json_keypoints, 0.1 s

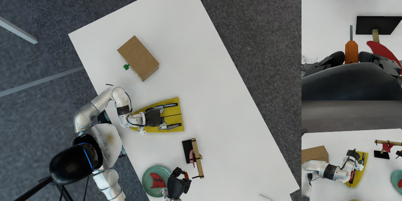R 321 -315 141, 64 -13 -75, 20 98 0, 23, tips -23 66 121, -23 104 122, -53 48 55. L 291 17 66, -3 1 -100, 82 -57 -3, 38, tips 26 58 122, 30 113 119, 58 47 55. Camera 298 64 1049, 2 4 -100, 92 -40 0
{"right": {"points": [243.5, -298.5, 231.9, 316.4, -335.6, 141.5, 324.9, -293.8, 141.3], "thumb": [-22.5, 66.3, 121.2], "index": [-22.8, 103.6, 121.9], "middle": [-53.4, 47.6, 54.9]}, "left": {"points": [294.3, 15.4, 185.7, 314.5, 0.6, 64.9, 267.2, 33.4, 66.7], "thumb": [26.0, 58.5, 121.8], "index": [30.1, 112.8, 119.0], "middle": [58.0, 47.0, 55.4]}}

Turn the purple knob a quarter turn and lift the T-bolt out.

{"right": {"points": [243.7, -308.6, 234.9, 320.3, -333.5, 145.3, 324.3, -313.9, 145.5], "index": [-22.9, 103.7, 121.9], "middle": [-53.4, 47.6, 54.8]}, "left": {"points": [292.4, 13.3, 190.0, 315.1, -2.6, 70.1, 270.0, 29.2, 70.0], "thumb": [26.1, 58.2, 121.8], "index": [30.1, 112.5, 119.0]}}
